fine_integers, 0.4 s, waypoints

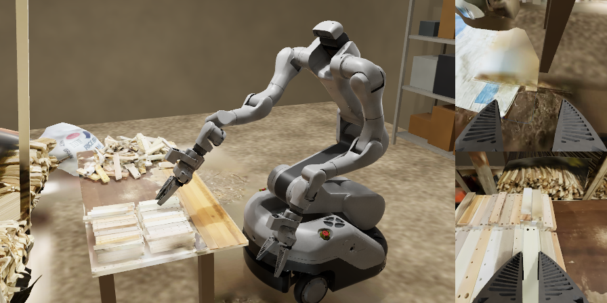R 755 -41 82, 65 -10 -75, -15 -99 0, 29. L 420 235 -164, 49 1 -87, 0 -100 -1, 119. Base. Camera 1263 1500 869, -44 -83 -34, -89 46 0
75510,-4112,8182,28836,-2212,10806,2925,42001,23466,-16424,-30275,111,-7997,11923,0,0,0

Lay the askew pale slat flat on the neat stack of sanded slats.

75606,-3930,8272,28796,-2062,10934,5434,41991,23466,-16447,-30277,111,-7989,11923,-2,-4,1
